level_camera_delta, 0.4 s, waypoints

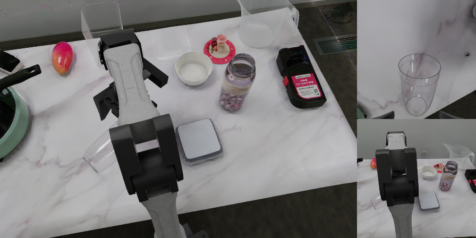R -168 678 320, -17 98 -14, 75 3 -66, 73. Camera 804, 0 89 45, 100 0 0

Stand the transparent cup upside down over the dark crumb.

R440505435539510452501
